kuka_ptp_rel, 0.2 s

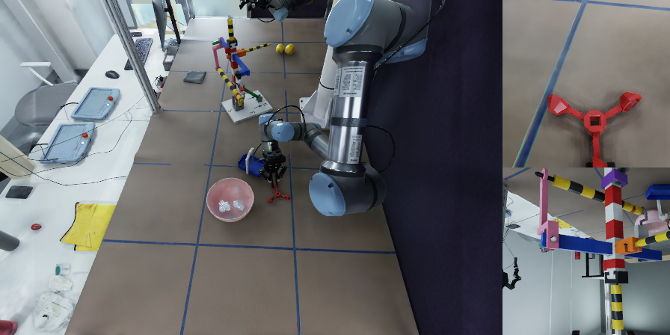R joints 51 -85 121 -9 107 -149, 446 -220 479, 47 86 -22, -88 48 1, 44. L joints -26 -94 -111 -72 -102 -165, 289 505 19, -14 56 -82, 97 23 0, 14. Camera 360 1117 1016, 3 -58 -82, -100 -4 -2

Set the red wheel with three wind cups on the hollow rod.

R: GRIP(44.5)
L: PTP_REL {A1 -0.66, A2 0.36, A3 -2.42, A4 2.20, A5 -0.08, A6 0.67}
L: GRIP(0.0)
